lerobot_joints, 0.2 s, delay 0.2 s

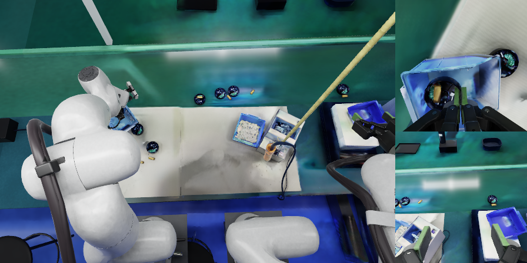R joints 3 -56 -58 -154 -2 155 -53, 351 -542 380, 83 1 -56, 1 -100 -1, 91. L joints 4 18 12 -129 -6 147 79, 517 350 71, -1 1 -100, -84 -55 0, 5. Camera 63 -5 1114, 33 0 -95, -3 -100 -2
{"right_j1.pos": 2.5, "right_j2.pos": -56.2, "right_j3.pos": -58.4, "right_j4.pos": -153.9, "right_j5.pos": -1.9, "right_j6.pos": 155.1, "right_j7.pos": -52.6, "right_grip.pos": 100, "left_j1.pos": 3.7, "left_j2.pos": 18.1, "left_j3.pos": 12.0, "left_j4.pos": -129.3, "left_j5.pos": -5.6, "left_j6.pos": 146.8, "left_j7.pos": 78.7, "left_grip.pos": 6}

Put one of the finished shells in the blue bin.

{"right_j1.pos": 2.5, "right_j2.pos": -56.2, "right_j3.pos": -58.4, "right_j4.pos": -153.9, "right_j5.pos": -1.9, "right_j6.pos": 155.1, "right_j7.pos": -52.6, "right_grip.pos": 100, "left_j1.pos": 5.2, "left_j2.pos": 23.4, "left_j3.pos": 10.2, "left_j4.pos": -127.4, "left_j5.pos": -8.8, "left_j6.pos": 149.9, "left_j7.pos": 81.1, "left_grip.pos": 0}
